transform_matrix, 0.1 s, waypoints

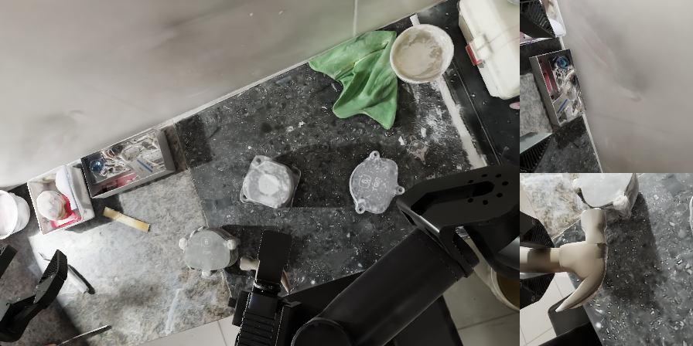R 138 134 115, -8 27 -96, -52 -83 -19, 28. L 371 436 273, 74 -31 -60, -37 -93 3, 103. Camera 284 -101 858, 12 20 -97, -32 -92 -23
right matrix: 0.849 -0.523 -0.080 0.138 -0.485 -0.830 0.274 0.134 -0.210 -0.194 -0.958 0.115; gripper: 0.028
left matrix: 0.567 -0.371 0.736 0.371 -0.202 -0.928 -0.312 0.436 0.799 0.028 -0.601 0.273; gripper: 0.103

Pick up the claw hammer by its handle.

right matrix: 0.848 -0.523 -0.080 0.138 -0.485 -0.830 0.276 0.134 -0.211 -0.195 -0.958 0.115; gripper: 0.000
left matrix: 0.552 -0.546 0.630 0.372 -0.401 -0.837 -0.373 0.402 0.731 -0.047 -0.681 0.239
